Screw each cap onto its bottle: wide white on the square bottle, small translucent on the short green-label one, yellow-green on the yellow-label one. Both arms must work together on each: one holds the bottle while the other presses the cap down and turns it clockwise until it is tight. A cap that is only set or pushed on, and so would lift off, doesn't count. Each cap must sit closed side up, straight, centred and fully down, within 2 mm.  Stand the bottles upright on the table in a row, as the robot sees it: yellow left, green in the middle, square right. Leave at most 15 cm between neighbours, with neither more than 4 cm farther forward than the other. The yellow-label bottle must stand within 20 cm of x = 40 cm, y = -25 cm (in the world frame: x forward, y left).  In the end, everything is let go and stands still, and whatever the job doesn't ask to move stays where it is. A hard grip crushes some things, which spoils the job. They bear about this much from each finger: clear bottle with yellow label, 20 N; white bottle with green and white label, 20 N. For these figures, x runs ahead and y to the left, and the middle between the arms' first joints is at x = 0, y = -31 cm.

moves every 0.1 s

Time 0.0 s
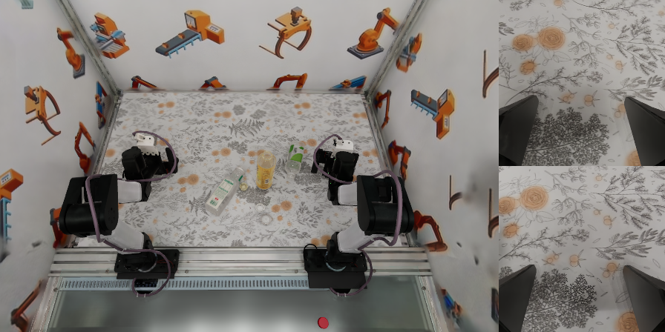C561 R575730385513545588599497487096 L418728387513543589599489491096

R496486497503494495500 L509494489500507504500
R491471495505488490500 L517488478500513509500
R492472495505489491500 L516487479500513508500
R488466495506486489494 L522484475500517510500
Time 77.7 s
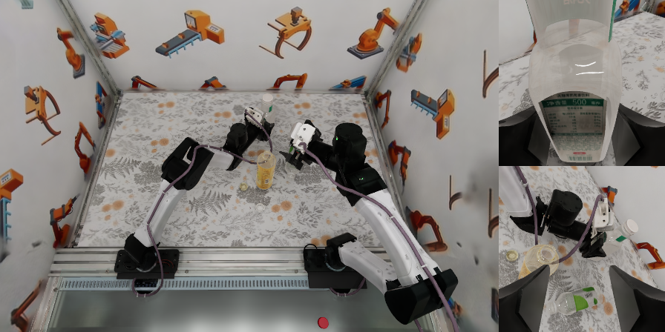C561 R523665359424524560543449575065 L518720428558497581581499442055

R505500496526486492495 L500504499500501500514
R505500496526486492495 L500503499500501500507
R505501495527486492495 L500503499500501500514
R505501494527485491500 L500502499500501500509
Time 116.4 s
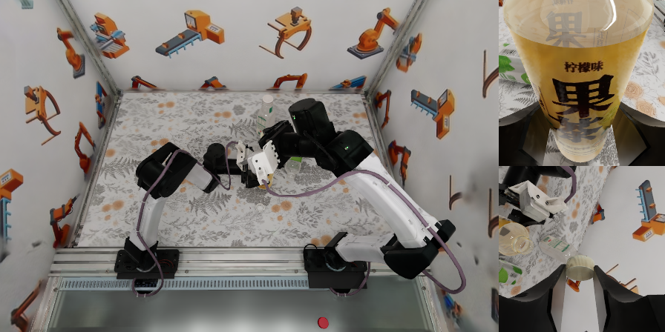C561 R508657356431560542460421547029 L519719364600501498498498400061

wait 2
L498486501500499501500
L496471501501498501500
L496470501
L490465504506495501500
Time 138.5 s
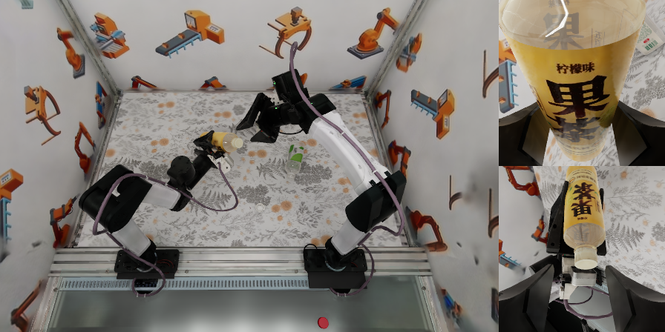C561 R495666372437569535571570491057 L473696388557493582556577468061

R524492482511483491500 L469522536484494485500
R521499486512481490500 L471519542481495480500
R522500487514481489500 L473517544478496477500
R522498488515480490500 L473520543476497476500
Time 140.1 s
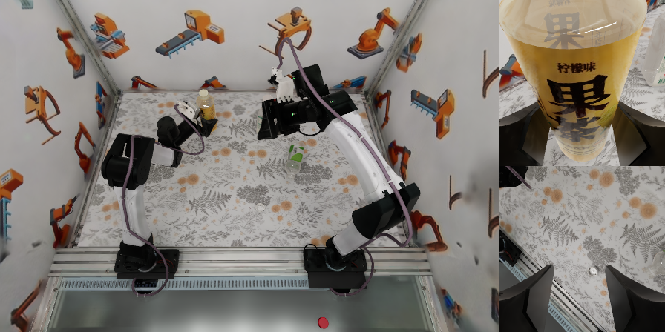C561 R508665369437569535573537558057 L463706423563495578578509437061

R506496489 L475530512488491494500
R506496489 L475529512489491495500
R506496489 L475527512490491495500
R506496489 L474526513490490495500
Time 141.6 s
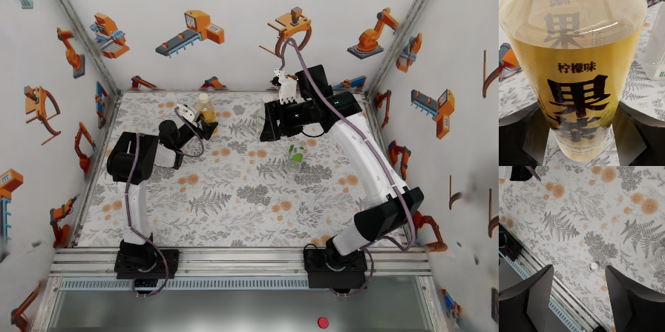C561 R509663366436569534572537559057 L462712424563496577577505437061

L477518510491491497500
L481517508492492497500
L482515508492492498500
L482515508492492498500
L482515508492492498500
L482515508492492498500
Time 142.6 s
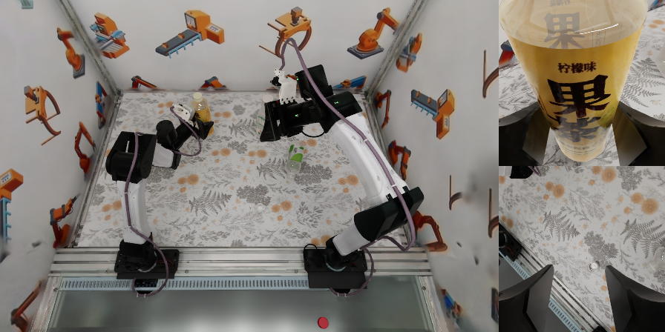C561 R509663366436569534572537559057 L457715426558499581581500442061

L498507500497499500500
L498505500
L498505500
L498505500
L498505500
L498505500
R498514493499498495500 L498508500
R497528486499495491500 L499511500
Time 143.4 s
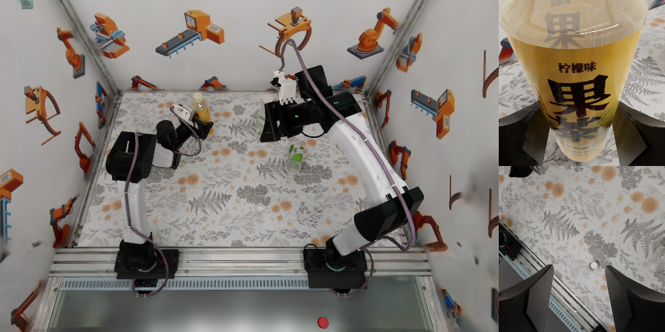C561 R510666365437571532572537559057 L457716426558500582582499442061

R497539481499494487500 L499513500
R498529487502495490500 L500509500
R498526490504495489500 L500506500
R498526492506495489500 L500509499
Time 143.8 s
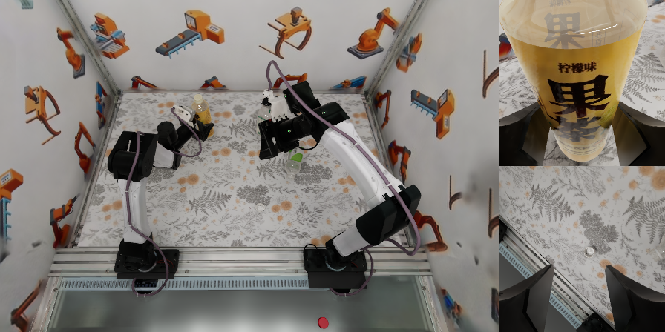C561 R509677358443579523571533562057 L457718427558500582582499442061

R496533489506494487500 L500511499
R496524495506495490500 L500512499
R497524498507496490500 L499511498
R496527498508496490500 L499512497497499500500
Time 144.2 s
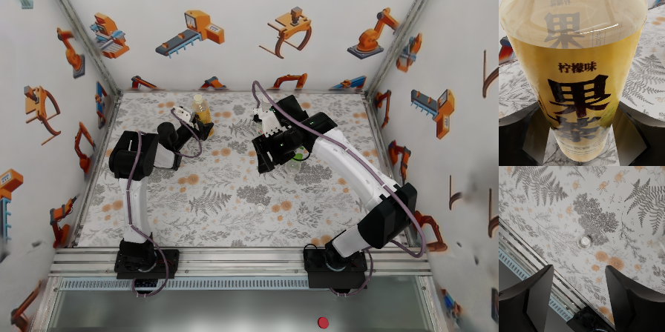C561 R509687352451585519570525567057 L457718427558498582582500442061

R495536492507494488500 L500512497497499500500
R495526496507495491500 L499512497497499500500
R495524499507496491500 L500511497497499500514
R494526499508495490500 L499511497497499500508
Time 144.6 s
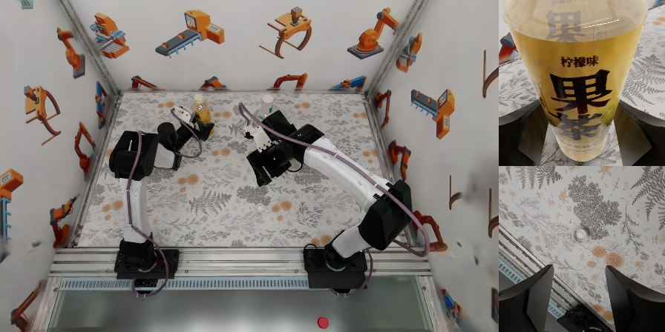C561 R508698346459590516567518572057 L457719427557498582582499443069

R494536493507494487500 L500510497497500500500
R495529496506495490500 L500507497
R496532499505496489500 L500505497498500500511
R495536499505496488500 L500505497498500500511
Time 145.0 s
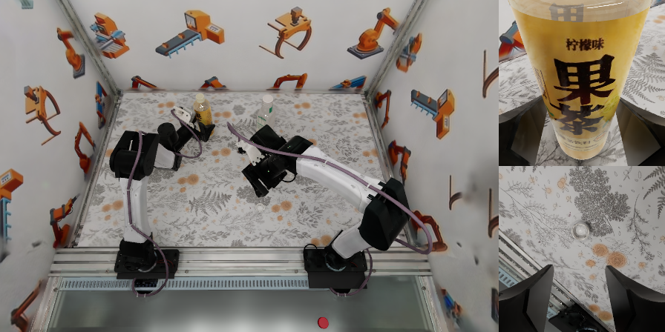C561 R507706341466593514563511577057 L457719427557499582582499443077

R494546494504494485500 L500504497498500500506
R495536495503496488500 L500505497
R496536500503497488500 L499503496498500500511
R496538503502498488500 L498502495498500500511
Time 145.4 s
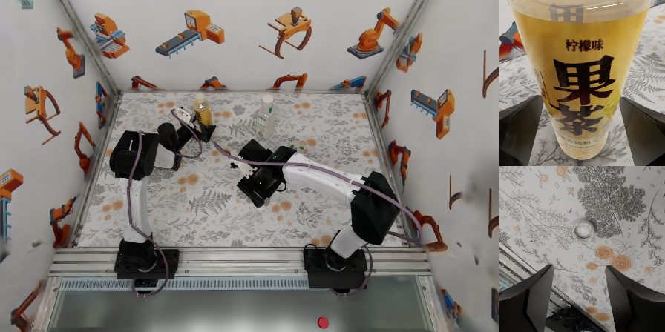C561 R506716337476596511558506581057 L457719427557499582582499443088

R497537502501498488500 L498502494498500500506
R499541501499499487500 L492493484
R500539504498500487500 L485485474
R500533506499501489500 L485481473
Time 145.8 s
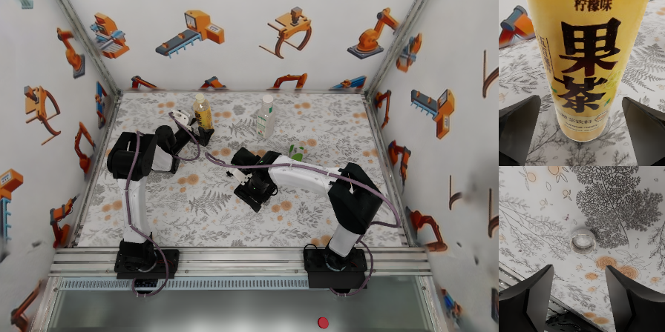C561 R506728336487599505557504582057 L453722423555503583583497445091

R499522505500501492500 L485464473
R497509507503500496500 L488457471502503499500
R495504507504500498500 L492465470500504499500
R496503507504500498500 L493466468497505497500
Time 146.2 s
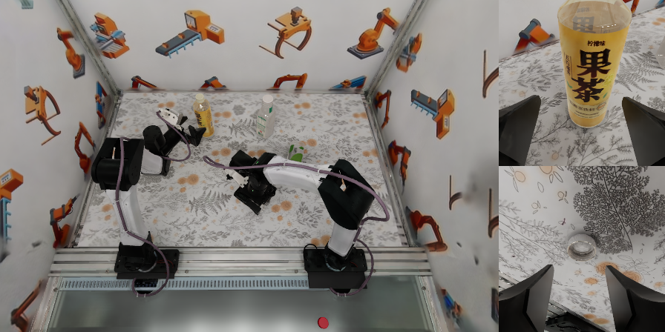C561 R507731335490599503557504582057 L447711418554500584584498446091

R496503507504500498500 L495469464493506495500
R496503507504500498500 L499480468493506495500
R496503507504500498500 L503480467489508492495
R496503507504500498500 L507484465485509490495
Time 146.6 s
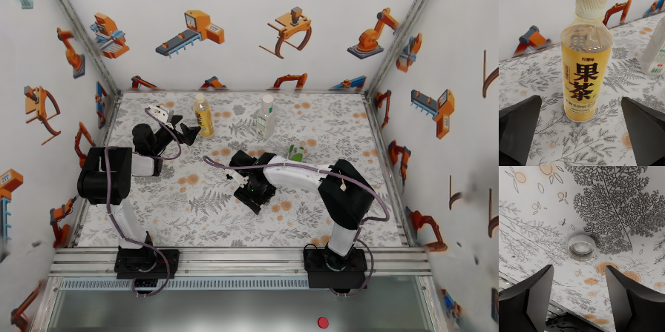C561 R507731336490599503557503582057 L445703411556502582582490444088

R496503507504500498500 L508485459479510487494
R497503506503500498500 L508481457478511485500
R497503504 L510484456476512484495
R497501503 L511489455474512483500
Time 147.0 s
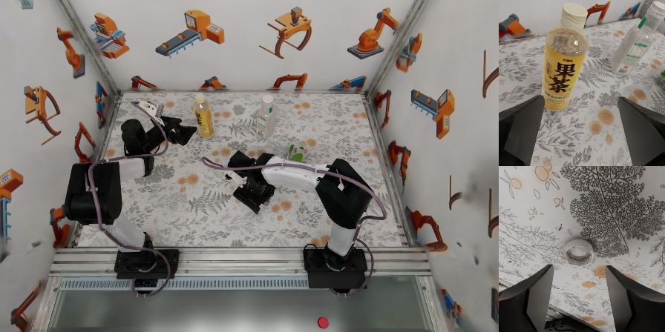C561 R506732337491599505557501582057 L445695403562507578576470442081

R498500502 L512490454473512483494
R498500502 L512488453474512482500
R498500502 L511485454475512482495
R498500502 L511483454475512482500
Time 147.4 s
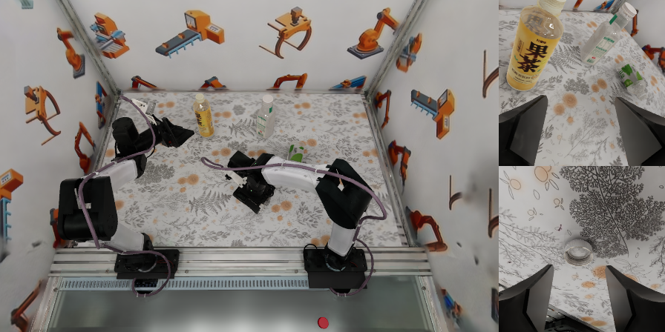C561 R506732337491599506557500582057 L446690393570513571564445446074

R498500502 L511481454475512482495
R498500502 L512478454476512482500
L511475455477513482494
L511473456478513482500
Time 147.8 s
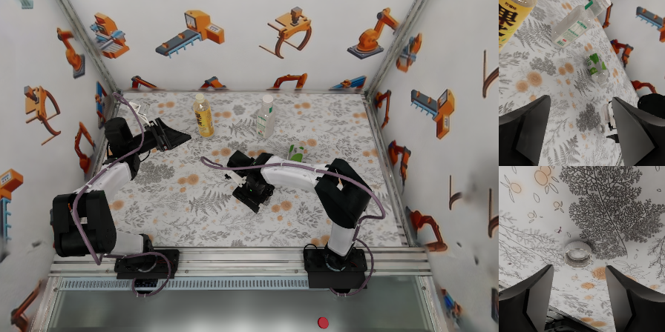C561 R506732337491599506557500582057 L447686383577515562550425457068

L510472456478513482495
L511471455478512482500
L510472457479512483495
L509474460481511485500
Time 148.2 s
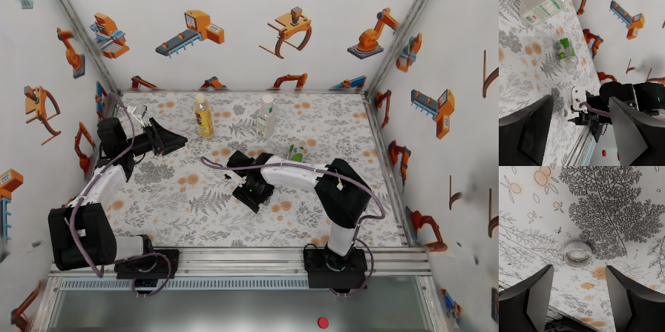C561 R506732337491599506557500582057 L449680374583514553534411471061

L508477465484510486500
L507482472489508490500
L506484475491508491500
L505486476492507493500
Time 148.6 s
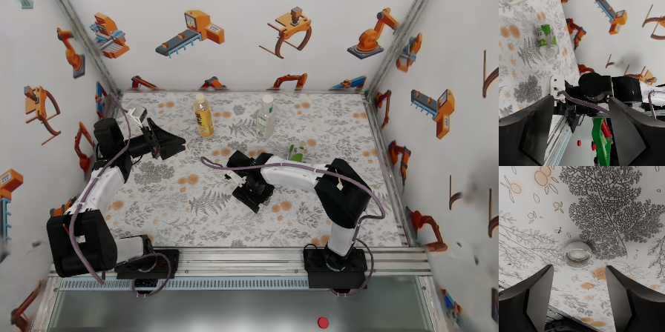C561 R506732337491599506557500582057 L450676369587512548524405480061

L505487476493507493500
L505486477494507494500
L505486477494507494500
L505487478494506494500
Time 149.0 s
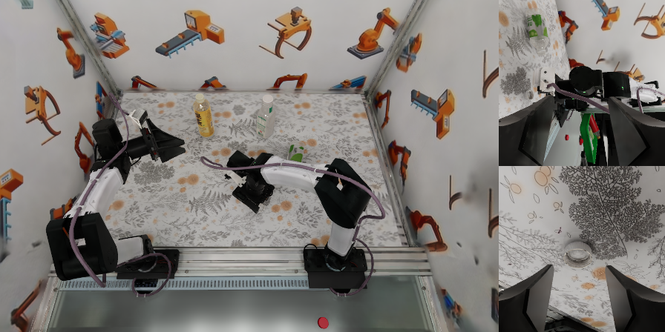C561 R506732337491599506557500582057 L450675366588511545519403486061

L505486478495506494500
L504488481497505495500
L504491483498505496500
L503494485499504497500
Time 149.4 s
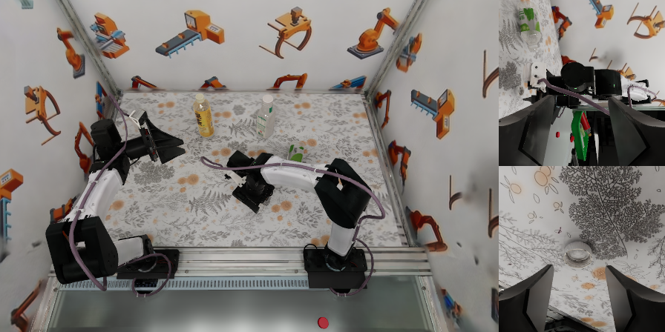C561 R506732337491599506557500582057 L451672364589510544516402490061

L503495486500504498500
L503496486501504499500
L503496486501504499500
L503496486501504499500
L503496486501504499500
L504496486501504499500
L504496486501504499500
L504496486501504499500
L504496486501504499500
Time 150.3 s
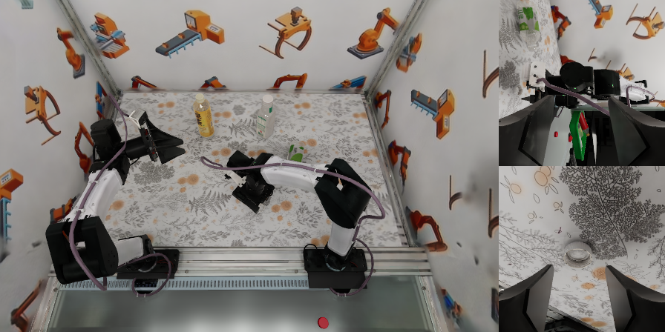C561 R506732337491599506557500582057 L451672364589510544515402491061

L504496486501504499500
L503497487501504499500
L502500491500503499500
L501504495
